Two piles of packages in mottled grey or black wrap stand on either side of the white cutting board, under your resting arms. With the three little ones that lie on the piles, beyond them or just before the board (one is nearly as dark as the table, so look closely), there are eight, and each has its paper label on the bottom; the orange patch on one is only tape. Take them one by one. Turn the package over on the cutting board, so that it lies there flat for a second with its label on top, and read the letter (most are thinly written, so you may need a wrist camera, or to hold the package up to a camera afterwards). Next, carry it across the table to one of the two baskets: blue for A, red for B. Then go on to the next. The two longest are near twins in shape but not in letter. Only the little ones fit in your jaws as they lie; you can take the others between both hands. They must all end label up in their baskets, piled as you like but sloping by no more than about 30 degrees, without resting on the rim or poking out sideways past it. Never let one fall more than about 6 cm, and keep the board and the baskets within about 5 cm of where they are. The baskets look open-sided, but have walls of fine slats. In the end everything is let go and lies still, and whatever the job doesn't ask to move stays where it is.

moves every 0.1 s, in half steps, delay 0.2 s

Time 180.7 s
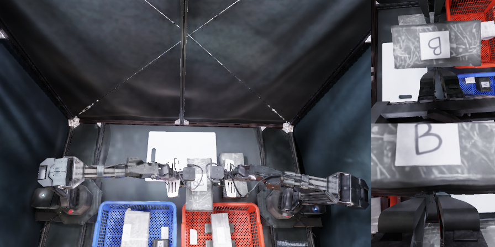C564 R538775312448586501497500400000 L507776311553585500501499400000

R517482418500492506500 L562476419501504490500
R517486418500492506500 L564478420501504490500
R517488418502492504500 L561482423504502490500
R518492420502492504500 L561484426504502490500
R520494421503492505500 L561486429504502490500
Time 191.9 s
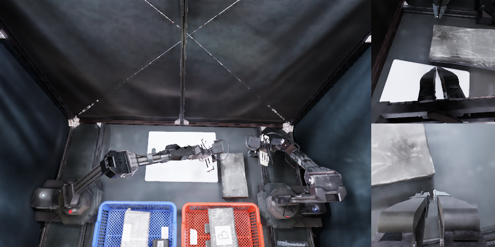C564 R587806358453587511482502402000 L546810353564575515524500403000

R465516476496494502500 L536496484501502496500
R470510473495494503500 L533484473501506493500
R479502476495494503500 L527476467501506493500
R476502470492494503500 L528466469502506491500
R477490471495494503500 L527454467502506491500
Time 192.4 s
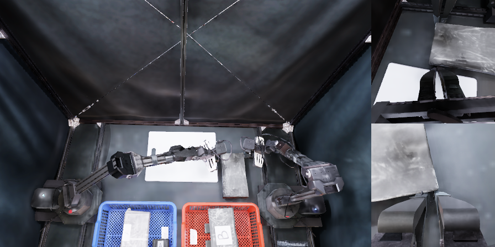C564 R583810359453587512481503402000 L550814355564575516525500403000

R476480470495494503500 L527438467502506491500
R476450470495494503500 L525406466502506486500
R476426470495494503500 L524376465502508483500
R473396473495494503500 L522340458503508476500
R473424476496492502500 L521362462502508477500
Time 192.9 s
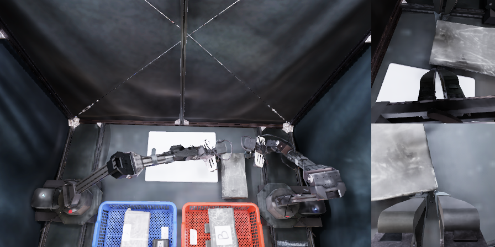C564 R583806357453587511479501402000 L550811354564575516525499403000

R470414473496492502500 L518352462503508476500
R466394472495492503500 L511338464503508473500
R465416474496492504500 L512362465503506476500
R463410472496492504500 L508356467501506474500
R456398471495494506500 L502348467501506474500
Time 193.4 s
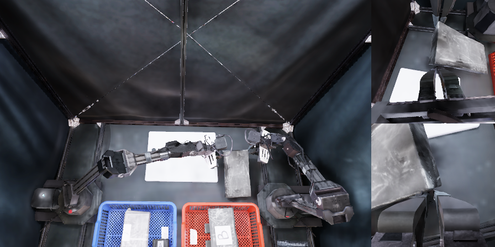C564 R583786356453588510477499403000 L550792352571569514522497403000

R452380470495492506500 L500328467501508474500
R452402473496492507500 L498352466500508479500
R455426473496490507500 L502376464500508482500
R461458478497490506500 L508412467502506486500
R464476481499490507500 L512430468502504486500
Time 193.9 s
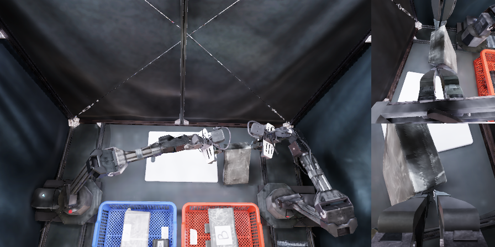C564 R580766353453588509476497403000 L548772351577563512520495402000

R467488483499492507500 L514442470502504489500
R467488483499492507500 L514442470502504489500
R467490483498492509500 L514444470502506489500
R468490485499492507500 L514444470502504489500
R468490485499492507500 L514446470502504489500
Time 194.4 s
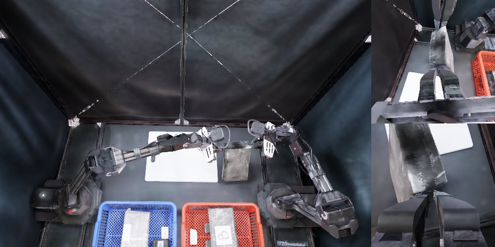C564 R580763353453588508476497403000 L548769351577563512520494402000

R468490485499492507500 L515444471504504487500
R468490485499492507500 L515444468501506487500
R468490485499492507500 L515444468501506487500
R460492488500492508500 L506446473504506490500
R450492493503492508500 L497446476507504493500
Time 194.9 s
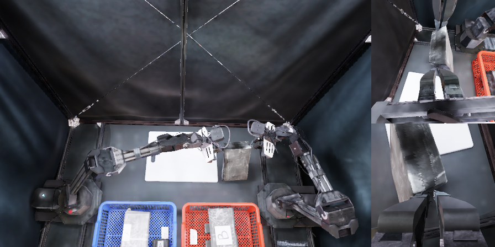C564 R579763353453588508476497403000 L547769351577563512520494402000

R428492502510492509500 L477450487511504499500
R411492512515492511500 L461454495516504503500
R397492515520490510500 L449458500517504508500
R392490519522490512500 L445462502519504512500
R389492516520490510500 L445464499521504513500
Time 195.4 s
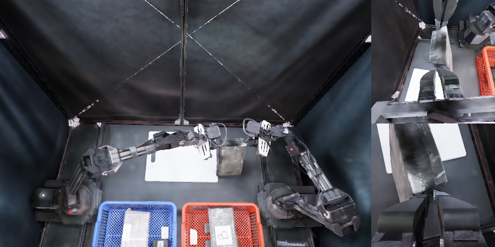C564 R573763357452587515476504403000 L541768355573566517521501402000

R388490517522490512500 L445468499521506513500
R388488517523490510500 L446470497519506512500
R386486516525490511500 L448472499519506512500
R389486516523492510500 L450476498519506512500
R389486516523490510500 L452476497520506510500
